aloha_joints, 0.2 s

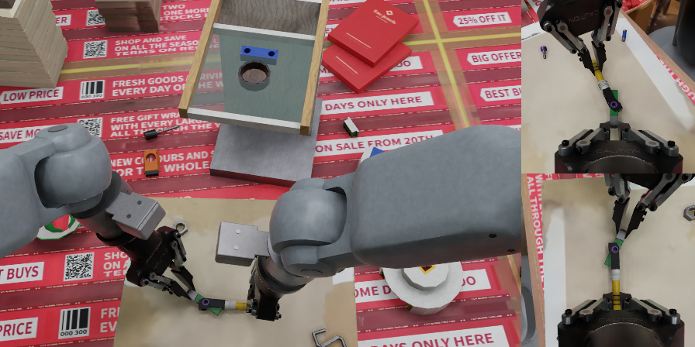R joints 62 74 -111 109 103 -30 -7, 390 11 11, 6 24 -97, 98 -21 1, 10. L joints -45 -51 97 -90 -39 -5 60, 420 99 15, -25 -37 -90, -81 59 -2, 12. Camera 126 24 840, 51 -6 -86, -11 -99 0
[-0.794, -0.883, 1.686, -1.568, -0.675, -0.091, 1.049, 0.12, 1.073, 1.292, -1.932, 1.897, 1.793, -0.517, -0.121, 0.10]

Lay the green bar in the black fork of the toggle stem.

[-0.794, -0.883, 1.686, -1.569, -0.674, -0.091, 1.049, 0.27, 1.074, 1.292, -1.932, 1.897, 1.793, -0.517, -0.121, 0.00]
